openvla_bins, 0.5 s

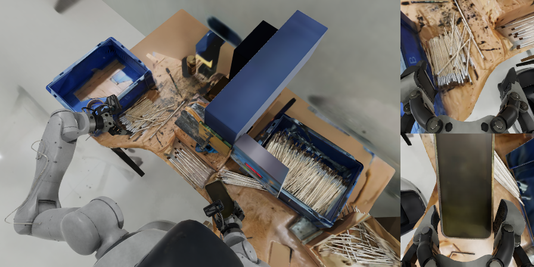R 110 303 1081, -5 -37 93, 84 -53 -16, 88. L -307 -53 1124, 68 -11 73, 45 84 -30, 108. Camera 1205, 0 -34 -94

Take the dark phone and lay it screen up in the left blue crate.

90 90 137 133 130 89 100 156 154 126 147 144 167 229
